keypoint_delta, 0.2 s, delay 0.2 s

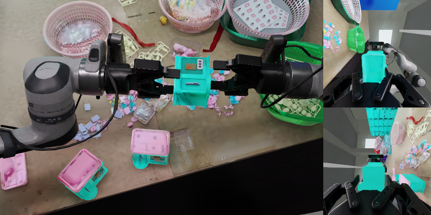R 116 684 408, -100 -1 6, -1 100 0, 88. L 37 687 391, 100 0 -7, 0 -100 1, 71. Camera 955, 0 90 43, 100 0 0

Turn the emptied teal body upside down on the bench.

R499502508501504501501495500 L500500500500540500500461500
